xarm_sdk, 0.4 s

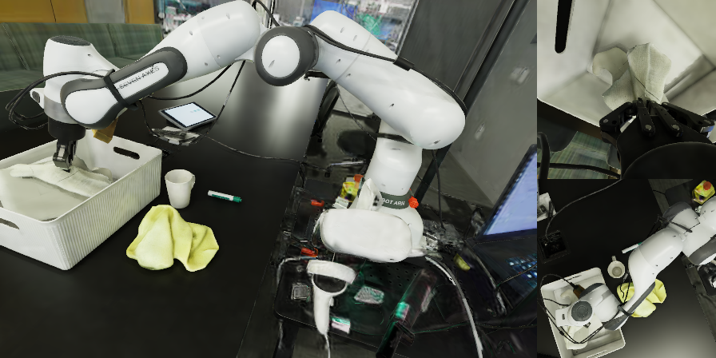R 825 210 140, 27 6 -96, -56 82 -10, 10. Camera 170 660 575, 18 -83 -53, -95 -29 14
arm.set_servo_cartesian([825.2, 209.9, 140.1, -174.0, 14.9, -144.3])
arm.set_gripper_position(93)

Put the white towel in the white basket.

arm.set_servo_cartesian([822.3, 210.8, 140.9, -174.6, 14.8, -144.6])
arm.set_gripper_position(0)
